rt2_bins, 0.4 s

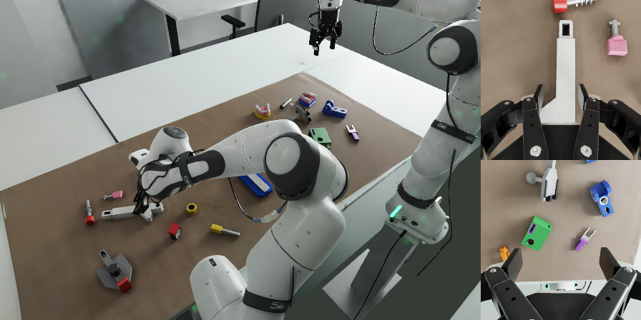R 538 -416 350, -11 -3 -99, -3 -100 3, 87. L 519 447 48, 20 47 -86, 91 -43 -1, 50. Camera -175 522 868, 57 -42 -70, -59 -81 0

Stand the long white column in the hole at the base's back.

0 128 128 128 128 128 128 1 130 133 118 128 128 128 108
